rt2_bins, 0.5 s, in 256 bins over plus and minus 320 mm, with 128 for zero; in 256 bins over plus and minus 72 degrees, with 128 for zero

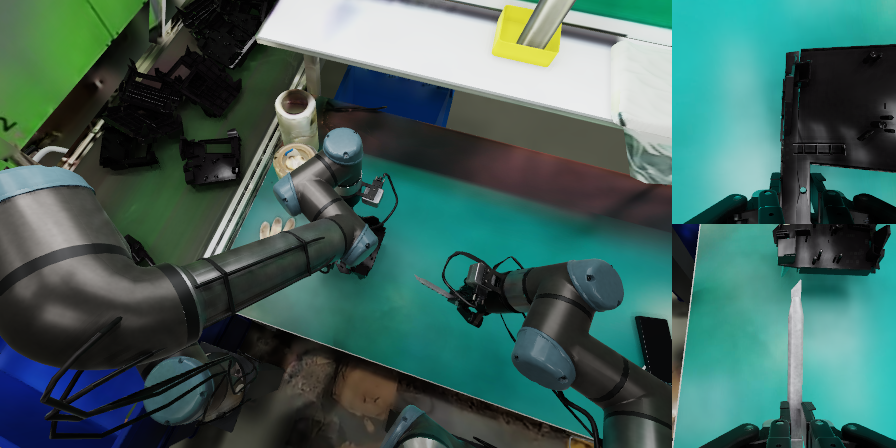R 356 -183 157, 0 35 -94, 100 -6 -2, 12. L 506 123 89, 0 -5 -100, -99 11 -1, 28. Camera 134 31 915, 37 12 -92, 31 -95 0

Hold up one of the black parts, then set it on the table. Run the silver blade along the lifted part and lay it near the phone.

0 117 74 120 110 128 131 254 128 128 120 128 128 128 255
